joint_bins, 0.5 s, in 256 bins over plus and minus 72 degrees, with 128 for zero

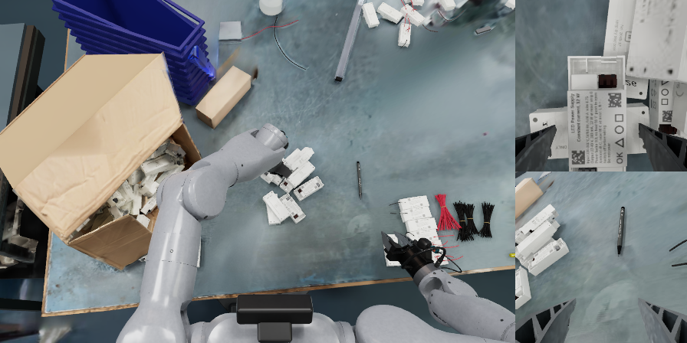R joints -46 13 -21 -112 99 -27 17, 280 -363 115, 78 31 -54, 8 -91 -41, 45. L joints 1 -96 53 -49 -133 42 2, 505 -29 47, 13 -11 -99, -64 -77 0, 59. Camera 50 34 1220, 36 -1 -93, 0 -100 1

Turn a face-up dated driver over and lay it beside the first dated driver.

133 126 132 134 146 145 153 168 123 127 133 123 122 126 128 73
